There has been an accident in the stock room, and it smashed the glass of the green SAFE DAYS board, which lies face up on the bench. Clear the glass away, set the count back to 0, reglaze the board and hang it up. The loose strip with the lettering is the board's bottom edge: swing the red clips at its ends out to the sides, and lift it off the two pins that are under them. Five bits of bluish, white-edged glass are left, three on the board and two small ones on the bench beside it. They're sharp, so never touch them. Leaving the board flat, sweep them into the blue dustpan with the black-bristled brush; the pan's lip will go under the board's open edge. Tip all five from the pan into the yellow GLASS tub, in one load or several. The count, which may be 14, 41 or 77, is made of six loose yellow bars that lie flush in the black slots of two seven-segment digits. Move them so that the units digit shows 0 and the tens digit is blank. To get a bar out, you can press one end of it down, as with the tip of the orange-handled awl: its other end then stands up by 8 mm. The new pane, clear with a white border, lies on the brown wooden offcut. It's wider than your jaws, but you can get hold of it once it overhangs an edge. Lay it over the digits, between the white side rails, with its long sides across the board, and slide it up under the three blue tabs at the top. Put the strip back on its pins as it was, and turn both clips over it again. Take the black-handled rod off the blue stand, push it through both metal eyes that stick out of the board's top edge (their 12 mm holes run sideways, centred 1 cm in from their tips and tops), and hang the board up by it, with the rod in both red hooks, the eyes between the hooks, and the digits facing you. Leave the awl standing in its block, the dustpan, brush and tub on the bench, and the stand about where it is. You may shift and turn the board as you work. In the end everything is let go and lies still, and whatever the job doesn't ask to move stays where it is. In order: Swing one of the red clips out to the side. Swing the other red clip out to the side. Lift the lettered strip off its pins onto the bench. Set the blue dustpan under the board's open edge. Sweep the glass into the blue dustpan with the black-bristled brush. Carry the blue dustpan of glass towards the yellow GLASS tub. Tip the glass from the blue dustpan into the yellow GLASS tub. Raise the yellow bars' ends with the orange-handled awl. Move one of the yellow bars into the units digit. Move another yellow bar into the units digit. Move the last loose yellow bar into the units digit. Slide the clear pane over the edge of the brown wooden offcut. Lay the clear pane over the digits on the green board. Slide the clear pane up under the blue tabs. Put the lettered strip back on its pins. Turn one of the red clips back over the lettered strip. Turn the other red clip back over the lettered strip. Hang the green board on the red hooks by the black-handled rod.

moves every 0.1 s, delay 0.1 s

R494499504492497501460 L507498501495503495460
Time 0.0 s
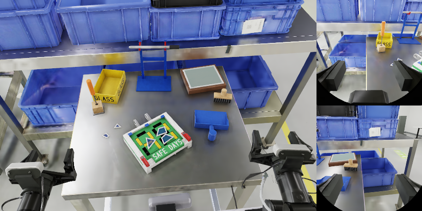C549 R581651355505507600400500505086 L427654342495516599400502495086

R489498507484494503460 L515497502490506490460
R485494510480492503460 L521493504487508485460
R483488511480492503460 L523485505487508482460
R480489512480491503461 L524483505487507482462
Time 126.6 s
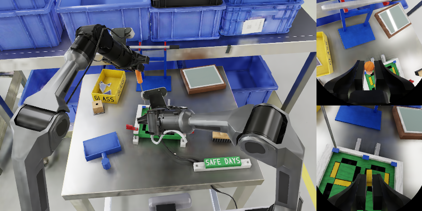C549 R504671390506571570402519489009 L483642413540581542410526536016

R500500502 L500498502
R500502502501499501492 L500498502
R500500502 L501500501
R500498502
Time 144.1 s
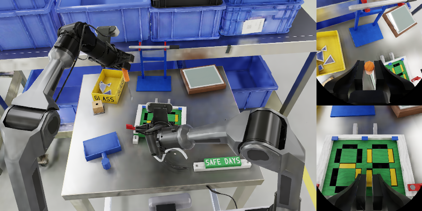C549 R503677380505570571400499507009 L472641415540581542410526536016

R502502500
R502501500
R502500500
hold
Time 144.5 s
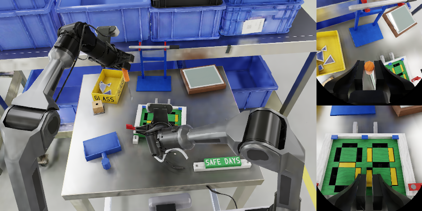C549 R503677380505570571400499507009 L472641415540581542410526536016

R502500500
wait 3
R501500500500501500514
R501500500500501500512
R501500500500500500508
hold
hold
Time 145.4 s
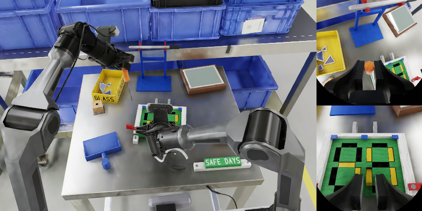C549 R503677380505570571400499507019 L472641415540581542410526536016

hold
R500493501500501500500
R500487501
R499483500
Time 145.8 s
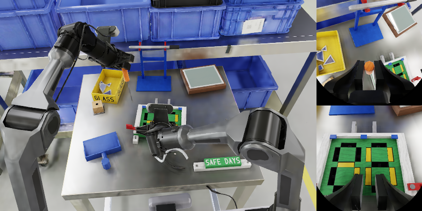C549 R503677380505570571400500508019 L472641415540581542410526536016

R499481500
R489483496 L508497494501501501490
R478487491 L517495488
R478493493 L528494481502501503490
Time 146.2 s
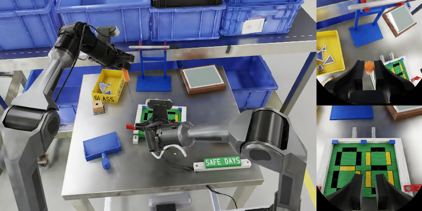C549 R503673380507570571400500509019 L473641414541581542411526537016

R480501495500498500500 L534495477502500504490
R487504498 L527497482501500503490
R494506501 L525498482500499504490
R498508504 L526498480500499504490
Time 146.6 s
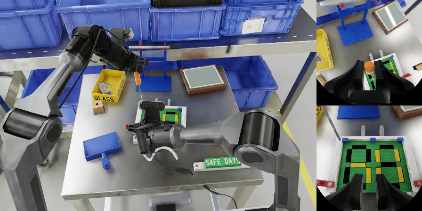C549 R498673379507570571400500509019 L483639407540581543411523539016

R499508505 L525499480500499505490
R499506504 L526497479500499505490
R498503502 L524496479500499505490
R497501501 L516497486501499504490
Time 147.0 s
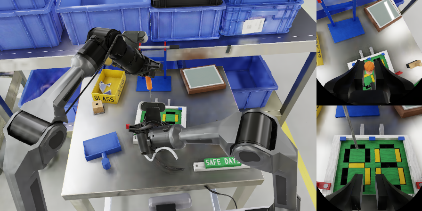C549 R498675380507570571400501509019 L494638400537583542410521539016

R496500500 L507506495501499504490
R497500500 L500514503500499504490
R497500500 L497519506500499504490
R498500500 L498521506500499504490
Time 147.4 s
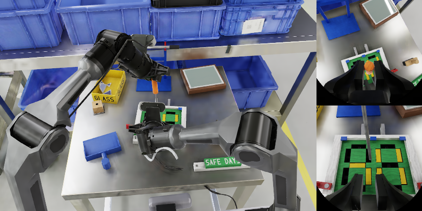C549 R498676380506570571400500508019 L497638397536584541410520539016

L498521506500499504490
L497519505500499503490
L497517505500499503490
L498513505500499503490
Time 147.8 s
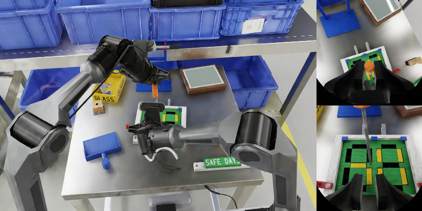C549 R498676380505570571400500508019 L497644397535585540410520538016

L498511503
L498512502499500502490
L498514501498500501490
L498510501
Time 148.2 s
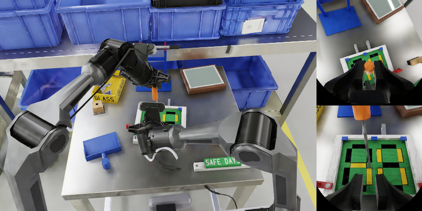C549 R498676380505570571400500508019 L497646396535585539410520538016

L498507502
L498505503
L498504503
L498503503
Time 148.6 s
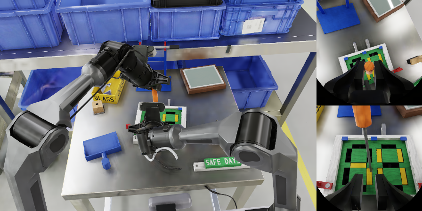C549 R498676380505570571400500508019 L497647396536586538410521538016

L498503503
L498503503
L498502503
L498502502
L498502502
L499502502
L500502501
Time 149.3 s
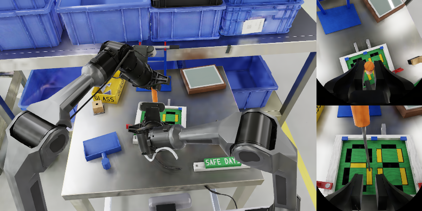C549 R498676380505570571400500508019 L497648396535586538410520538016

hold
hold
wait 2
R500503501 L500503500
R501505502 L500507499
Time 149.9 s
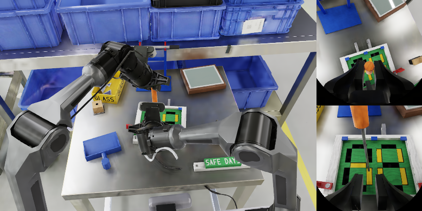C549 R497676380505570571400500508019 L497648396534586538409520538016

R500507504 L500511499
R501508505 L500512498
R502506504 L502508500
R502503503 L504507501
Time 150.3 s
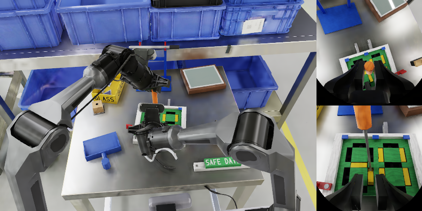C549 R497678380505570571400500507019 L497651397535585539409520537016

R502502501 L504506500498501501490
R503502501 L502503499
R503501501 L501500498499500501490
R502501501 L500500498
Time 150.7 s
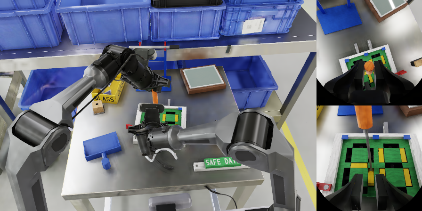C549 R497678381505570571400499507019 L497651397534586539409520537016

R502501501 L500500498
R502501501 L500500497
R502501501 L501500497
R502501501 L501500497
R502501500 L501500497
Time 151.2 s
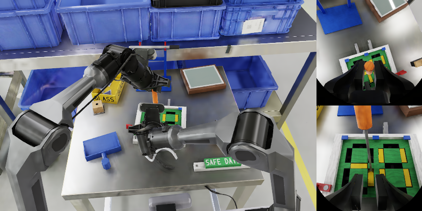C549 R497678381505570571400499507019 L497651397534586539409520537016

L501500497
L501500497
L500500498
hold
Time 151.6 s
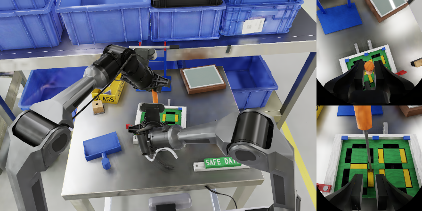C549 R497678381505570571400499507019 L497651397534586539409519537016

hold
hold
hold
R501501500499501500480
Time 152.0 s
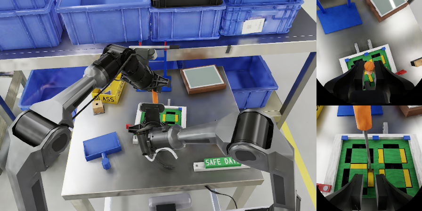C549 R497678381505570571400499507019 L497651397534586539409519537016

R501501500499501500480
R500501499499500500492
R500501499499500500492
R500501500499500500492
hold
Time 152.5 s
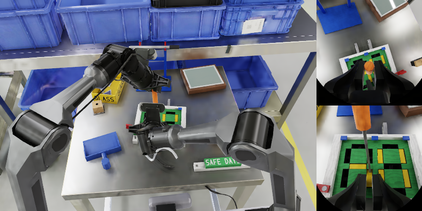C549 R497678381505570571400499507009 L497651397534586539409519537016

hold
L500494500
L499488501
L490481509
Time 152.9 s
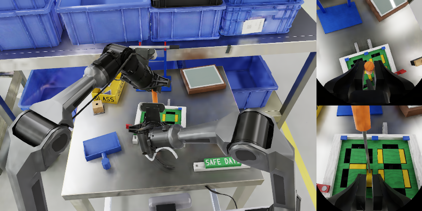C549 R497678381505570571400500507009 L497650397534586538409519537016

L480476517500499498490
L481481517
R495486500502499502492 L474488514
R491471500504498503492 L469493511501500498490
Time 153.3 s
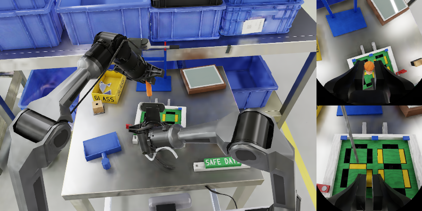C549 R497678381505570571400500507009 L491644401533586538409519536016

R490466500505498504492 L470495509
R490462500505497504492 L471493510503500498490
R490461499505496503492 L472491511504500499490
R491469498500489502492 L483492507503500499490
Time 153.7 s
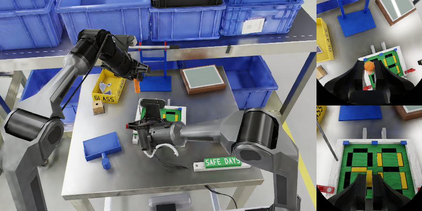C549 R497672381504570571400498507009 L480643404533586539409519537016

R493476497495482500492 L492493504
R491479497492477500492 L499495501
R491481497492474500492 L501495500
R489477497493473501492 L501495500
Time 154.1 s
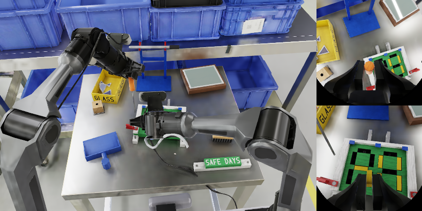C549 R498668381496576565400501493009 L478643405533586539409518537016

R486474498493472502492 L500495500
R487474498493473502492 L500495501
R489473499493475502492 L500497501
R488473499494476503492
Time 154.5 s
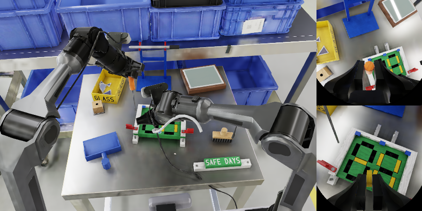C549 R500666380485585550406503467009 L478642405534585540409519537016

R489474499494476503492
R489479498493476503492
R489483498493476503492
R488483500499478510492
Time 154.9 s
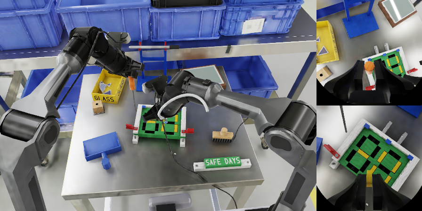C549 R502663379479592533416501445009 L478641405534585540409519537016

R487484502505480516492
R488486504509482521492
R489485507511484523492
R491488508511485523492
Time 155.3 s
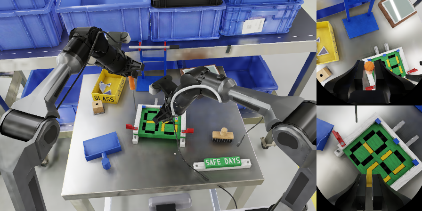C549 R505664377465591523431492428009 L478641405534585540409519537016

R493490508511486523492
R494492507510486522492
R495494506508486522492
R496494502507486519492
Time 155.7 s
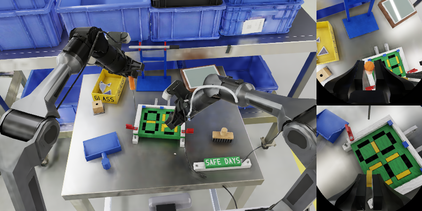C549 R508667376442580515452482414009 L478641405534585540409519537016

R496494499506488515492
R495495496504490512492
R494496495502492511492
R493497497500496509492
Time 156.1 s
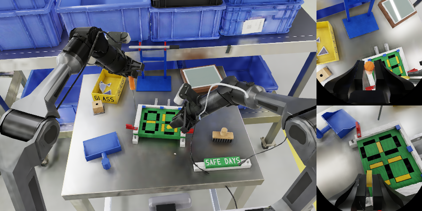C549 R510668375433574510469484406009 L478641405534585540409519537016

R491498500499498507492
R491499501499500506492
R491500501499500505492
R491500501499501505492
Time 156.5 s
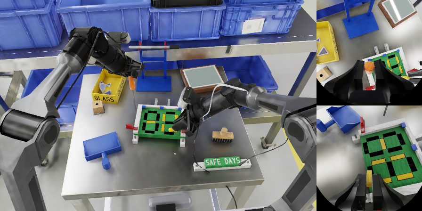C549 R512671374433573508474486405009 L478641405534585540409519537016

R489497502498502506492
R489495503498503506492
R488493503498503507492
R488492503498504507492
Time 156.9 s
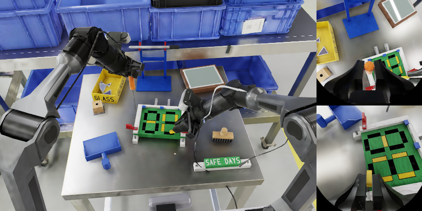C549 R512672373433574507475486404009 L478641405534585540409519537016

R488492503498504506492
R488492503497504506492
R489493503498503506492
R491494503499503504492
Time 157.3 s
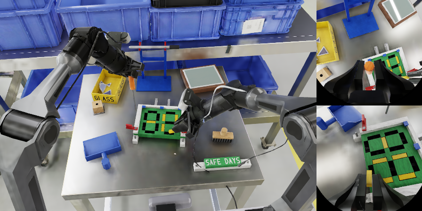C549 R511671373431572507474485405008 L478641405534585540409519537016

R494495502500501503492
R497497502
R499498502
R499498501
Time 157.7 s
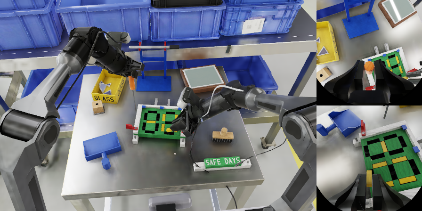C549 R510670374429570508472482406008 L478641405534585540409519537016

hold
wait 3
R499504497498500499492
R497509496497499499492
R498515494497499499492
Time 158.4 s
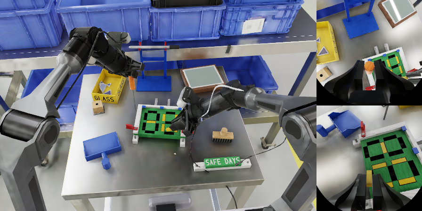C549 R509671374429570507473482405009 L478641405534585540409519537016

R500519494497499499492
R502518495
R502516497
R503510501
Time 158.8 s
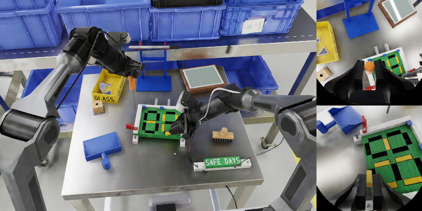C549 R509674373429570505474481405009 L478641405534585540409519537016

R504508503499500499492
R504508502
R505507502
R505507502
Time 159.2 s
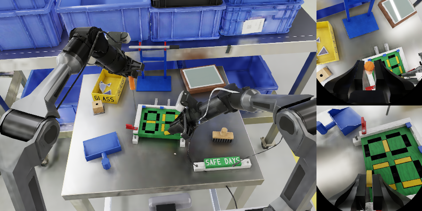C549 R508674374428570505475481405009 L478641405534585540409519537016

R503507499502496498492
R502507496507491497492
R502507495507492497492
R502508497510490497492
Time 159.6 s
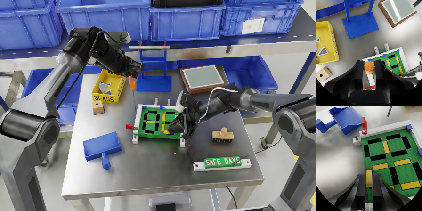C549 R508674374428569505479485403009 L478641405534585540409519537016

R502508500513489496492
R503509501512490496492
R503509501508494497492
R502507499503498498492
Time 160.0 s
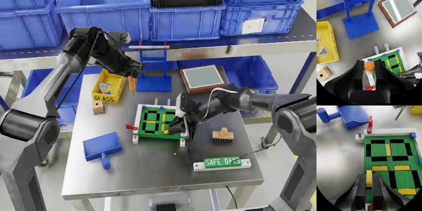C549 R508675375429570506492500400009 L478641405534585540409519537016

R502506499
R503506499
R503506500
R503506500
R503505499
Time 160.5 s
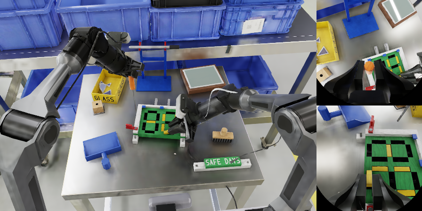C549 R508675375429570506493501400009 L478641405534585540409519537016

R503505499
R502505499
R502505499
R502495500494506501492
R502484502489512503492
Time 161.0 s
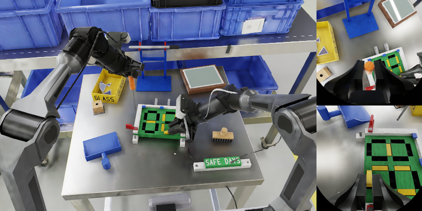C549 R508676375429570506491500400009 L478641405534585540409519537016

R503485498484515503492
R504487496483516502492
R503489496488510501492
R502490496494505501492
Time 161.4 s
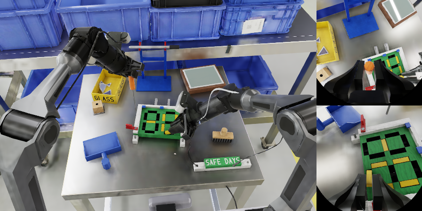C549 R509675375430571507474484405009 L478641405534585540409519537016

R500491496
R500491497
R500492497
R500492497
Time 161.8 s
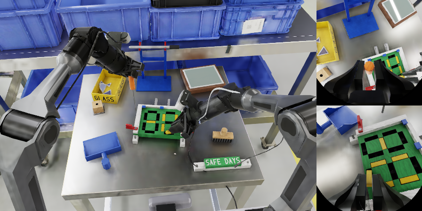C549 R509674374430572507471481406009 L478641405534585540409519537016

R500493498
R500495500
R500497501
R500498501
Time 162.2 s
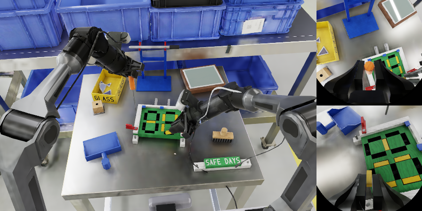C549 R509673373430571506472481406009 L478641405534585540409519537016

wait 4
R501510500499500499492
R502517500
R502519500
R502520500
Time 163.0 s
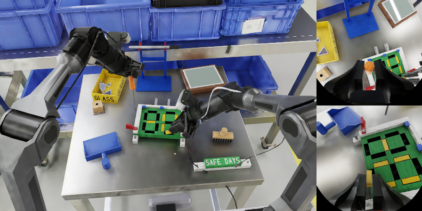C549 R509673374430571506473481406009 L478641405534585540409519537016

R502519500
R502516502
R503513504499500498492
R503512505498500497492
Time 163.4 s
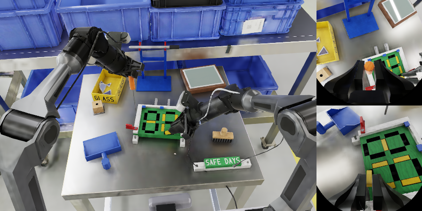C549 R509674374429570507473482405009 L478641405534585540409519537016

R503512505498500497492
R501511500502495497492
R500510497507492497492
R500510497507492497492
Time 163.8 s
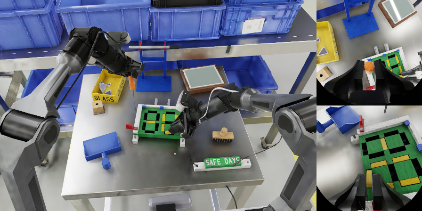C549 R509675375429570506477484404009 L478641405534585540409519537016

R499508498510490497492
R499506499513488497492
R498506499512489498492
R498506499509492498492
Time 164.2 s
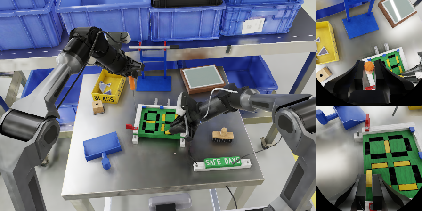C549 R509675375429571506487495401009 L478641405534585540409519537016

R498505499504497499492
R499505500
R499505500
R499505500
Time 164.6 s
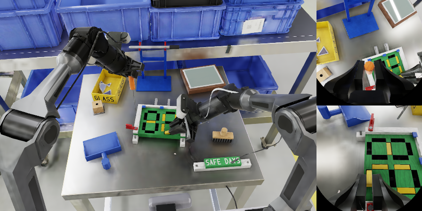C549 R508676375429571506493501400009 L478641405534585540409519537016

R499505499
R500505500
R500504500
R500503499
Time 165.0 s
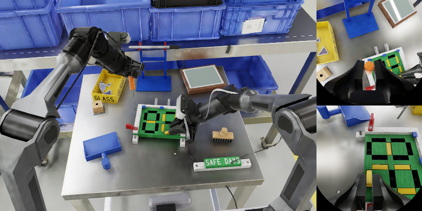C549 R508676375429571506492501400009 L478641405534585540409519537016

R500502500
R500502500
hold
hold
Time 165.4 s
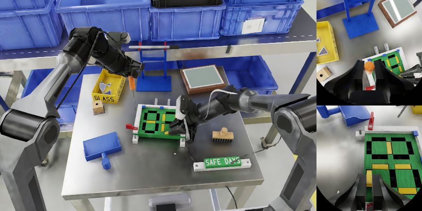C549 R508677375430571506492501400009 L478641405534585540409519537016

hold
hold
R500499499500500500514
R500499499500500500512
R500500500500500500508
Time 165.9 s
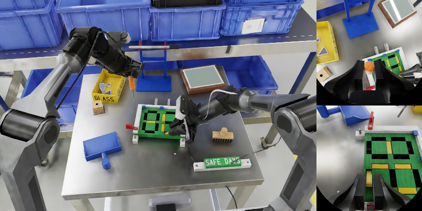C549 R508677375430571507492501400019 L478641405534585540409519537016

hold
hold
hold
R499492499500499500500
R499485499500498501500
